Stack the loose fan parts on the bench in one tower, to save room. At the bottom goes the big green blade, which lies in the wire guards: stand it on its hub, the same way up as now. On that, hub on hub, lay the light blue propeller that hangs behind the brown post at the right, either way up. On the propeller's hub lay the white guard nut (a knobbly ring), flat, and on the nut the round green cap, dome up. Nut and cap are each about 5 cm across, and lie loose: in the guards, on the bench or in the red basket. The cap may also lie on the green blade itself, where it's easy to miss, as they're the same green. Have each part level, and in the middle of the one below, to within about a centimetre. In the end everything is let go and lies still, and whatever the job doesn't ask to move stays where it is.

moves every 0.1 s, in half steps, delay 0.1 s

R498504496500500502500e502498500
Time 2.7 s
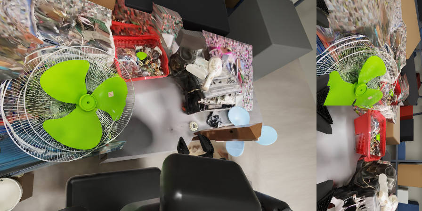C562 R603688294478530593597499523083e628630158 L435651276522559578596502472082e457661179

R497514488497496508500e508494501
R498528474493494514500e516486501
R505540458489492519500e524478500
R514544447486492525500e532472502
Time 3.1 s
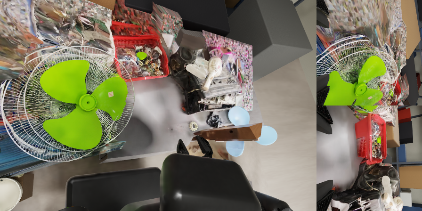C562 R602691291473531591596508526083e630629158 L435651276522559578596502472082e457661179

R531546440486494525500e538468505
R551542436488498525500e542464507
R575538435490502525500e543462509
R599530437492506523500e545462511
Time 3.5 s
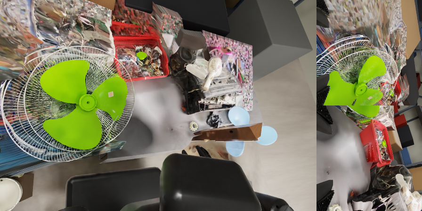C562 R609698280464531588592530527083e637622159 L435651276522559578596502472082e457661179

R623520439495512518500e547460516
R643508442497516512500e547458518
R654498447500516506500e545460519
R660488452502516498500e541464521
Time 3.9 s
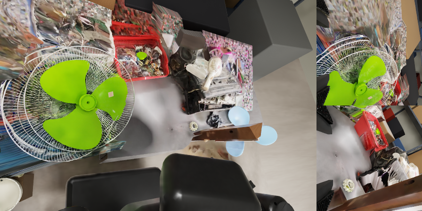C562 R634699269468527591588543518083e646615162 L435651276522559578596502472082e457661179

R660478456505516492500e538466523
R649472461507516490500e534470523
R631470466505514486500e529476520
R606470472505510486500e523480516
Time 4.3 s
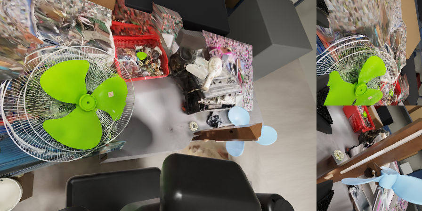C562 R665694262480524595592539509083e654609167 L435651276522559578596502472082e457661179

R580474480503506490500e517484513
R547484489503504492500e509492509
R520494496e504496504
R504500498
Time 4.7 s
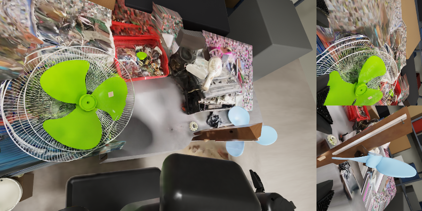C562 R679690258486522597594533506083e657606169 L435651276522559578596502472082e457661179

hold
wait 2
L502498502e498498500
L505496508500504504500e492496501
L511490519501510510500e484490503
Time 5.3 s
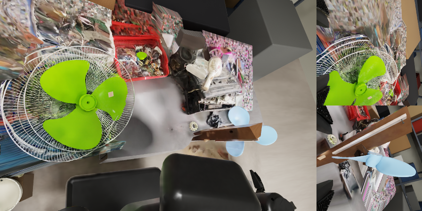C562 R679690258486522597594533506083e657606169 L435651276522559578596501472082e457661179

L518486531503518514500e475484506
L527482538503522516500e465478507
L537478547503526518500e459472511
L550474554504532522500e453464515
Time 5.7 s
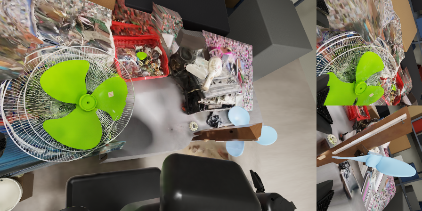C562 R679690258486522597594533506083e657606169 L439648283525559576591512461082e451657180

L564470559508536523500e449460518
L578468560510538523500e446454520
L594468559510542521500e444446526
L614468555511546519500e441438532
